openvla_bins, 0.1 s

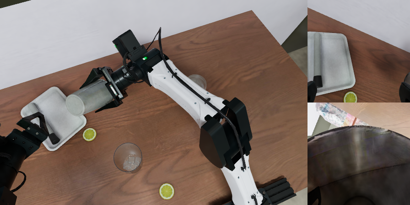R -181 -15 587, -85 51 12, 52 85 9, 76. L -327 62 513, -17 -54 82, 79 -57 -22, 90. Camera 760, 0 -40 -91

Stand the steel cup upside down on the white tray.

128 128 127 129 128 128 196 132 129 123 132 128 128 254
